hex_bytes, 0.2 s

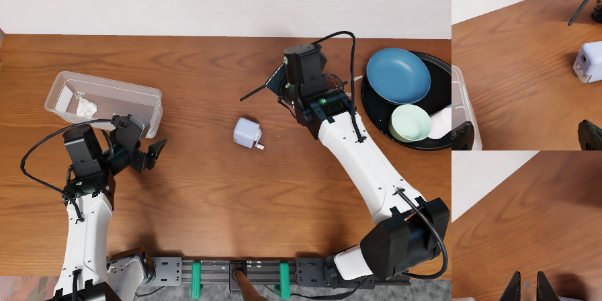R 138 658 421, -14 68 72, 78 52 -34, 9. L -173 711 289, 56 46 69, 79 -3 -61, 67. Camera 895, 1 94 33, 100 -1 0

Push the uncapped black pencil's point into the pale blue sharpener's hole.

6EA7FE8769937389AEFFF8AB7C28E75E173E9065C1
